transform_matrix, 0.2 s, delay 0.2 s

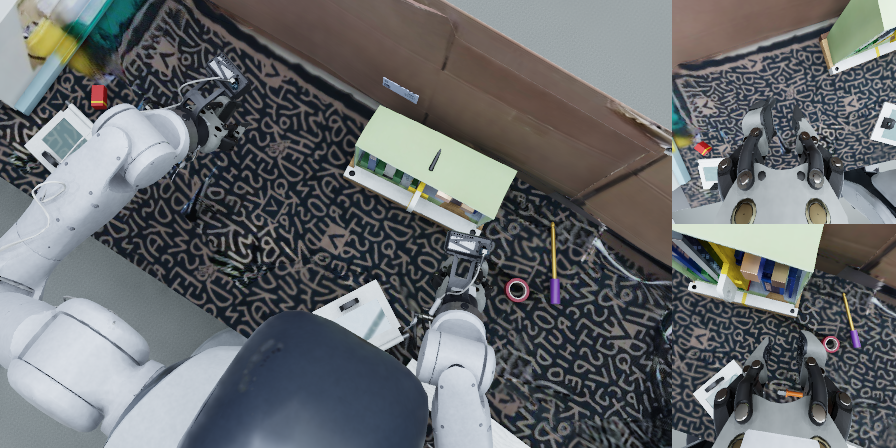R 406 -111 152, 68 18 -71, 32 -95 7, 34. L 398 346 218, 60 -16 -79, -26 -97 0, 21. Camera 185 14 1272, 14 9 -99, 53 -85 0
right matrix: 0.658 0.318 0.682 0.406 0.269 -0.946 0.181 -0.111 0.703 0.065 -0.708 0.152; gripper: 0.034
left matrix: 0.758 -0.262 0.598 0.398 -0.206 -0.965 -0.162 0.346 0.619 -0.001 -0.785 0.218; gripper: 0.021

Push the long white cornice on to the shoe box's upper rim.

right matrix: 0.639 0.485 0.597 0.368 0.424 -0.870 0.253 -0.140 0.641 0.091 -0.762 0.141
left matrix: 0.758 -0.262 0.598 0.398 -0.207 -0.965 -0.161 0.346 0.619 -0.002 -0.785 0.218; gripper: 0.022
